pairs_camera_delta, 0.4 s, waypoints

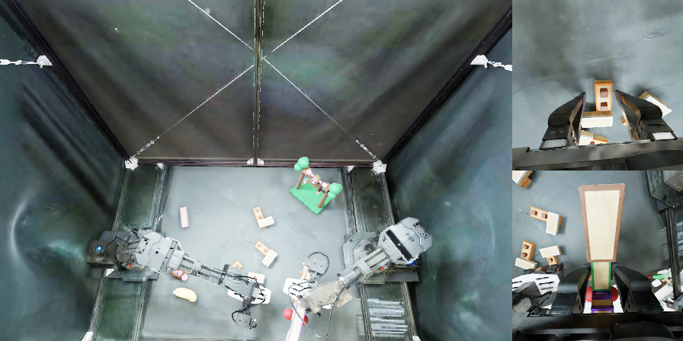R 164 409 997, 7 23 97, 94 31 -14, 31. L -21 474 1127, 0 45 89, -98 -16 8, 51. Camera 1241, 2 -45 -89

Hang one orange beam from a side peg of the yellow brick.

R: position x=+0 y=+0 z=+0 grip=-31 | L: position x=-5 y=+1 z=+5 rotation rx=+0.4 ry=-0.7 rz=+0.5 grip=+1
